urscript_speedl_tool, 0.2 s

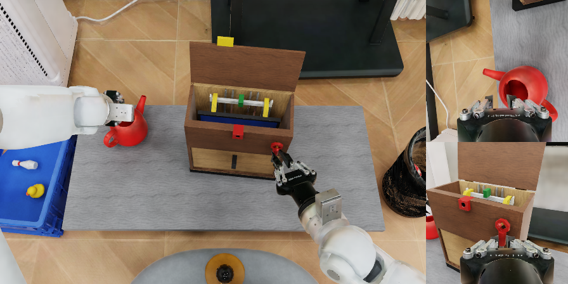R 150 824 362, -30 40 87, 94 -2 33, 14. L -255 938 551, 5 85 53, -7 53 -85, 27. Camera 1233, 0 90 43, 100 0 0

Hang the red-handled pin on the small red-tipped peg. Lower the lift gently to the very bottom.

speedl(in_tool([-0.003, 0.001, 0.002, -0.01, -0.04, -0.02]), a=5) # right
rq_move(186) # right
speedl(in_tool([-0.002, -0.001, 0.000, 0.00, 0.00, 0.00]), a=5) # left
rq_move(186) # left
